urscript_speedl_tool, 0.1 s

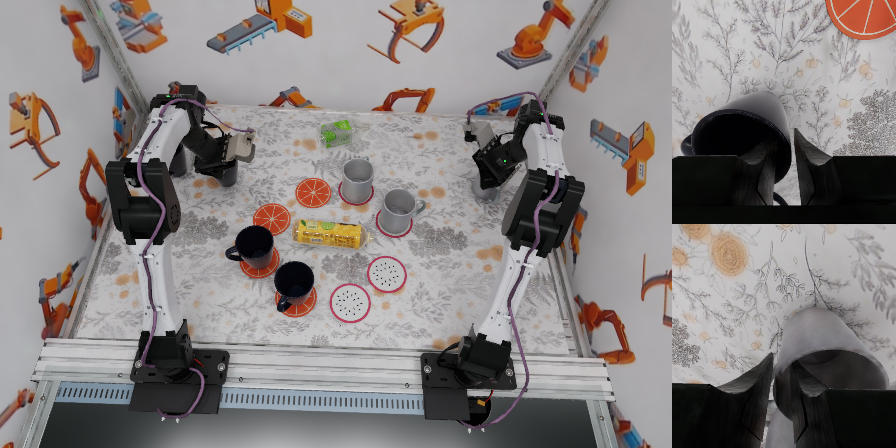R 414 886 631, -33 91 24, 66 4 75, 15. L -269 873 638, 42 91 6, -4 8 -100, 16. Camera 953, 2 87 49, 100 -3 0

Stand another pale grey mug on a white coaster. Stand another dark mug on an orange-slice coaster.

speedl(in_tool([0.000, 0.000, 0.000, 0.00, 0.00, 0.00]), a=5) # right
rq_move(222) # right
speedl(in_tool([0.003, 0.006, -0.006, 0.00, 0.00, 0.00]), a=5) # left
rq_move(221) # left
